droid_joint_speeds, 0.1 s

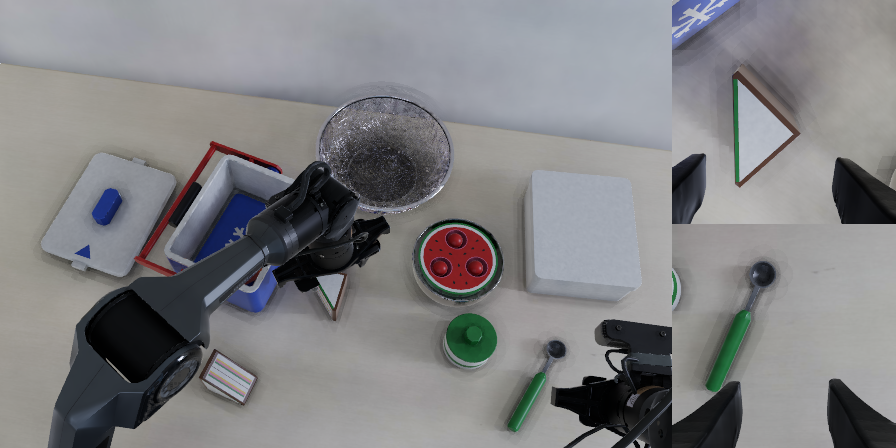R joints 9 67 -39 2 46 -2, 244 -295 147, 33 0 -94, 0 -100 -1, 46. L joints -29 121 -98 -1 64 -67, 383 59 95, 7 -5 -100, 60 -79 8, 69. Camera 8 -3 963, 45 7 -89, 16 -99 0

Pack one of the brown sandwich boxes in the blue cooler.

[0.00, 0.00, 0.00, 0.00, 0.00, 0.00, 0.54, 0.03, 0.19, -0.02, 0.03, -0.06, -0.02, 0.31]
